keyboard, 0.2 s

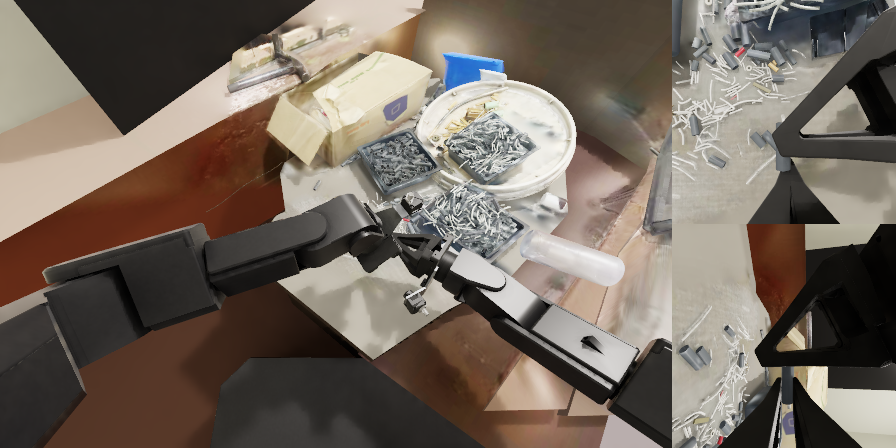R 111 501 257, -79 12 60, -5 -99 14, 8. L 82 512 246, 38 90 21, 48 0 -88, 0. Base. Camera 602, 0 86 50, 100 0 0

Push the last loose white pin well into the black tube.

R> d19 r1 k4 e2 l2 x6 L> a15 r5 s5
